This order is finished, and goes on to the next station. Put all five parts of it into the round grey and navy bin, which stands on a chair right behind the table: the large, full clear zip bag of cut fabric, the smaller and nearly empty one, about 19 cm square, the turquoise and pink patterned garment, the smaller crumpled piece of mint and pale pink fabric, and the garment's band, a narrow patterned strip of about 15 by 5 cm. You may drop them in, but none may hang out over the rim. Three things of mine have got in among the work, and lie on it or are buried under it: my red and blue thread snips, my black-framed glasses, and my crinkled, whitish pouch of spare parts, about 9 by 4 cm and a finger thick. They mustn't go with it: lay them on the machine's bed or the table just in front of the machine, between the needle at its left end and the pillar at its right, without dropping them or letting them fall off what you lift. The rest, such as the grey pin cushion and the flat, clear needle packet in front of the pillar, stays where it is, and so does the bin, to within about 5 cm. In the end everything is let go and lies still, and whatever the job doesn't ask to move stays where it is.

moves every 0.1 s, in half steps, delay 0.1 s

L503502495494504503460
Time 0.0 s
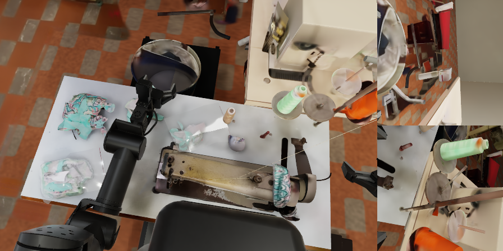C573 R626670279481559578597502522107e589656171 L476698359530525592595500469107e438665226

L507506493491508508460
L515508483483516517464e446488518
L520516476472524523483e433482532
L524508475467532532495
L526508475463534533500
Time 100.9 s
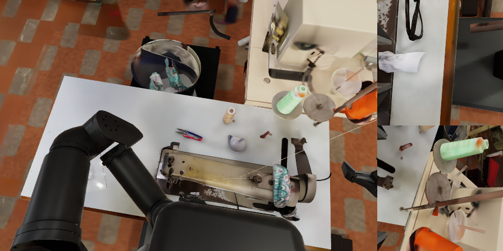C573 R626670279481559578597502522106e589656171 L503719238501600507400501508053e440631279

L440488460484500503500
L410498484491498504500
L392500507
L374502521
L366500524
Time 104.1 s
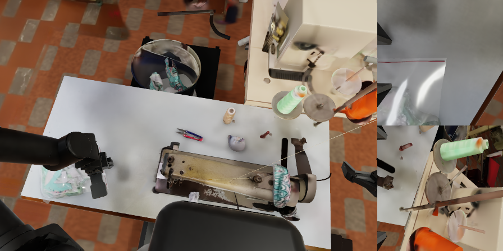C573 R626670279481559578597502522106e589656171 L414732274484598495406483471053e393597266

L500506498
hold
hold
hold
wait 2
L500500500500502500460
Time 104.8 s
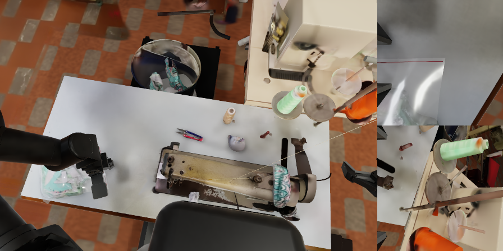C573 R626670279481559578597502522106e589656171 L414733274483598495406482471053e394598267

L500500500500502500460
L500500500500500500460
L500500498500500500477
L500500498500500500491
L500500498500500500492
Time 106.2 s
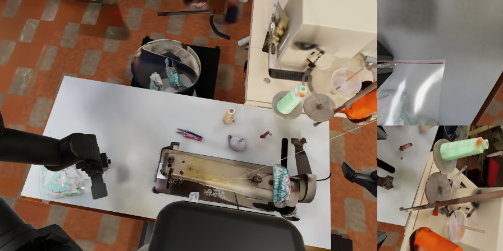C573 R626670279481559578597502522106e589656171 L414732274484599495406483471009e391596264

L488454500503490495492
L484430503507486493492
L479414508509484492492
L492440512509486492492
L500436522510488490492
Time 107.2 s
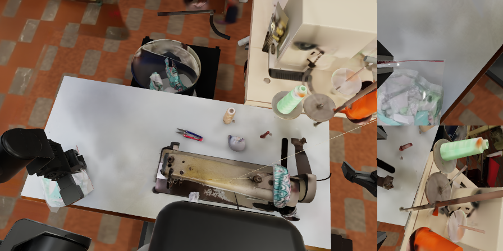C573 R626670279481559578597502522106e589656171 L406694271500600503416502446009e387561244

L457358508513476492492
L464374513513478492492
L469388518515480491492
L485414531515482491492
L496432545513482494492
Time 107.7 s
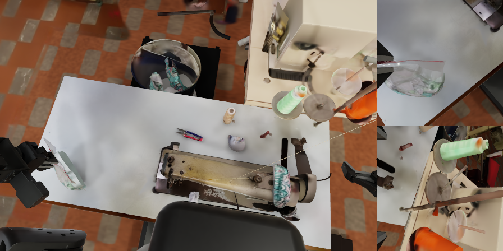C573 R626670279481559578597502522106e589656171 L400666273509599513429515432009e398537232

L520456564513486494492
L533472579515488495492
L551488601517490493492
L565498612517490491492
L572504619517488491492e457552534
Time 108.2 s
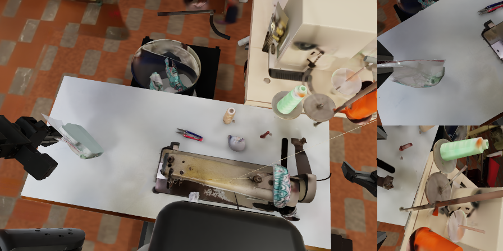C573 R626670279481559578597502522106e589656171 L409660295512595527439529426009e397538232

L574506619517488491492e456562540
L579504622518490489492
L577504622516490489492
L577506620517488491492
L577506620517488491492
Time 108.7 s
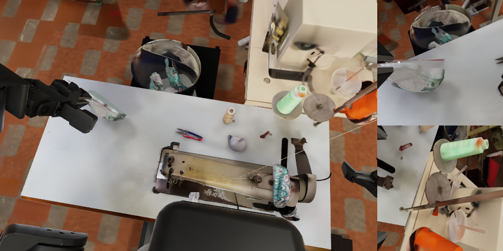C573 R626670279481559578597502522106e589656171 L426661326514589544450544425009e391553245

L578510616516488489492e500580577
L576512614514488489492e522566586
L575516610514488489492
L576516614515488491492
L576518614513488494492
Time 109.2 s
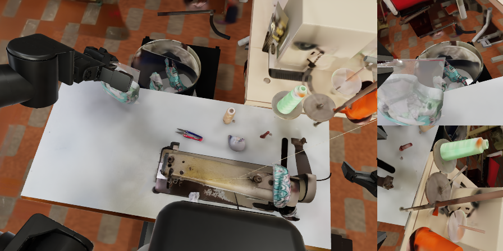C573 R626670279481559578597502522106e589656171 L444661356516580558464560428009e397568265

L576516618515490493492
L576522616517490493492
L574530615517486491492
L569554603517486491492
L566574594517488491492
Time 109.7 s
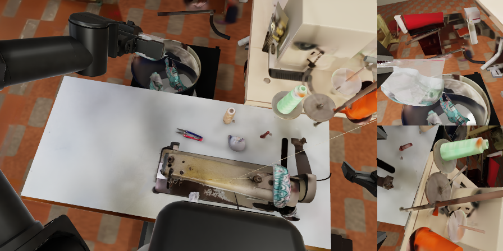C573 R626670279481559578597502522106e589656171 L460664384514569571476572435009e416578282

L551596570513488494492
L543600557513488494492
L531592537509490494492
L523580524507494495492
L515554514506496497492
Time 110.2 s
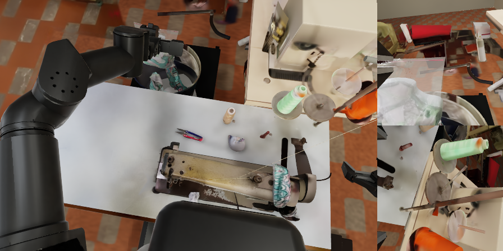C573 R626670279481559578597502522106e589656171 L470685401510558580487581443009e438602290

L510536508
L507514505
L502504502
hold
hold
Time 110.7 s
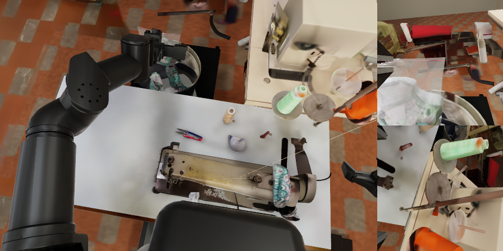C573 R626670279481559578597502522106e589656171 L471690401510558581488582443009e443609289

hold
L502496502
hold
hold
hold
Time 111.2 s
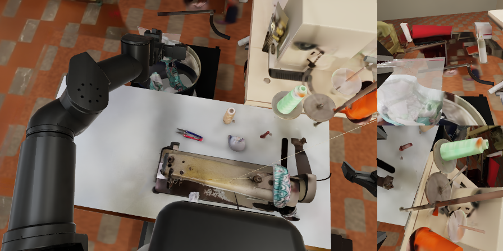C573 R626670279481559578597502522106e589656171 L471690401510558581488582443009e443609289

L500498502500498498540
L500498502500498498540
L500500500500500500540
L500504498500500500525
L500502498500500500513
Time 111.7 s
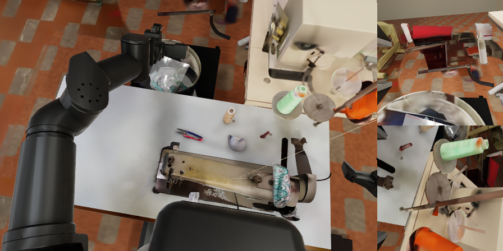C573 R626670279481559578597502522106e589656171 L471689402510557581489582444055e443609289

L500502498500500500505
hold
hold
hold
hold
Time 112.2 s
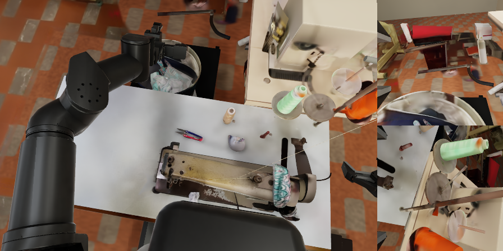C573 R626670279481559578597502522106e589656171 L471689402510557581489582444060e443609289

hold
hold
hold
hold
hold
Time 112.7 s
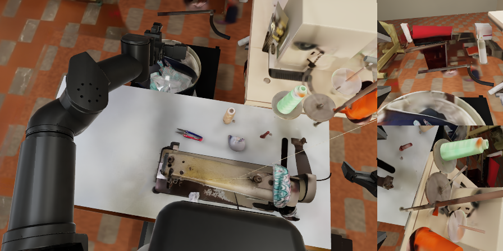C573 R626670279481559578597502522106e589656171 L471690402510557581489582444060e442608289

hold
L504504487496500501500
L509508472492502501500
L524516441482504503500
L531522415474504505500
L544528393469506506500
L546528382467508506500
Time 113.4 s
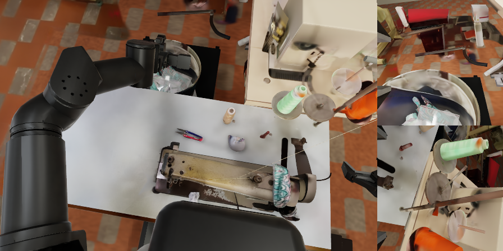C573 R626670279481559578597502522106e589656171 L476695387509569572486572432060e439603290

L549530375465508506500
L547530376465508506500
L547532378463508507500
L549534375463508509500
L549532377465508508500
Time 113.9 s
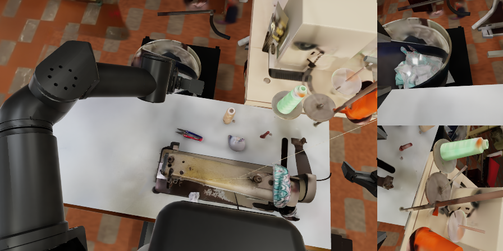C573 R626670279481559578597502522106e589656171 L487705352506591542477542412060e439595291

L550534373465508506500
L549534375465508506500
L550536373463508507500
L546534382467508506500
L542532393470508505500e526534497
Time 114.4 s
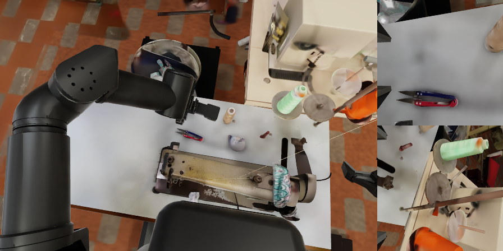C573 R626670279481559578597502522106e589656171 L498714321502599511470511405060e447596291

L529524424478504504500e514534498
L523518447486502501500
L512508476494502501500
L506502491
L504500497
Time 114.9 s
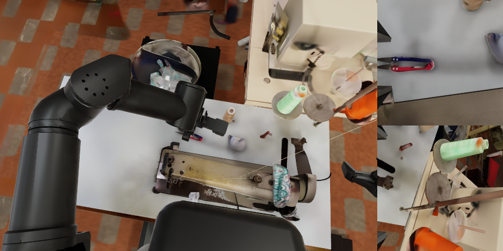C573 R626670279481559578597502522106e589656171 L502717310500600500468500405060e450601291

hold
hold
L502514500
L502528502
L500556500
L500574498
